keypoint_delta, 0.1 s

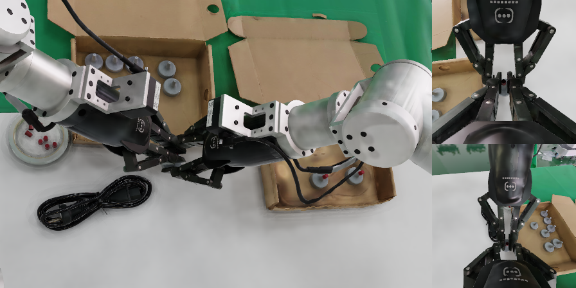R 139 781 233, -50 87 4, 8 0 100, 31. L 135 748 233, 70 71 -5, -7 0 -100, 8. Camera 865, 25 92 31, 97 -26 0

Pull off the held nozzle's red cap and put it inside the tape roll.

R511501504502500530497500468 L482485499501500510499500493
